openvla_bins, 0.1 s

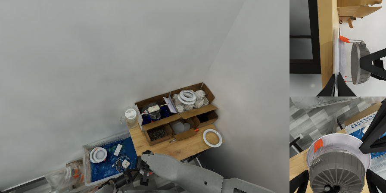R 12 418 863, 0 56 83, -99 -14 9, 82. L -39 459 888, 87 -39 31, 3 -58 -81, 4. Base. Camera 998, 0 -56 -83

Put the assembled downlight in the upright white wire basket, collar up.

129 131 129 131 126 129 169 128 128 128 128 128 128 0 128 128 128
